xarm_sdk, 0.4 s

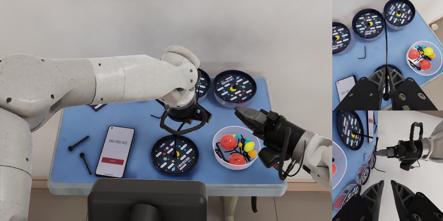R 506 -174 162, 58 82 -5, -17 19 97, 19. L 517 -42 99, 27 -14 -95, -45 -89 0, 4. Camera -142 -31 976, 62 3 -79, 5 -100 0
right.set_servo_cartesian([506.1, -174.0, 161.6, 93.2, 14.4, 145.6])
right.set_gripper_position(196)
left.set_servo_cartesian([516.6, -41.6, 98.9, 179.8, -17.7, -26.6])
left.set_gripper_position(43)

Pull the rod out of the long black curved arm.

right.set_servo_cartesian([513.1, -139.4, 154.2, 93.3, 14.4, 145.8])
right.set_gripper_position(202)
left.set_servo_cartesian([522.7, -44.9, 126.2, 173.5, -24.3, -38.7])
left.set_gripper_position(0)
